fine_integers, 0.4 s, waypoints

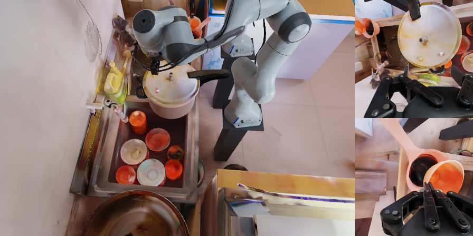R 296 -369 173, -4 29 -96, -13 95 30, 3. L 435 266 435, -3 -37 -93, 6 92 -38, 87. Camera 314 939 1211, 2 -46 -89, -100 -7 1
29573,-36888,17305,2046,-30783,-4662,301,43497,26627,43544,-1053,-30658,5980,8726

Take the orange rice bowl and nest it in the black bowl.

29596,-36668,13219,1826,-30974,-4464,0,43518,26636,43547,-1054,-30651,5983,8722
